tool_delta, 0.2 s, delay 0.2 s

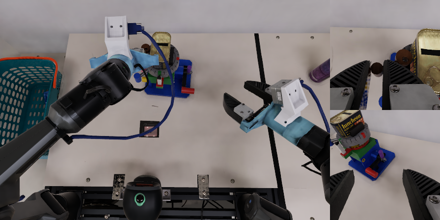R 192 491 198, -54 44 72, 84 19 52, 68. L -102 478 312, -1 70 71, 100 -1 3, 16. Camera 685, -1 96 29, 100 1 0

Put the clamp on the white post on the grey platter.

R500500500500500500501 L497498504501501501484
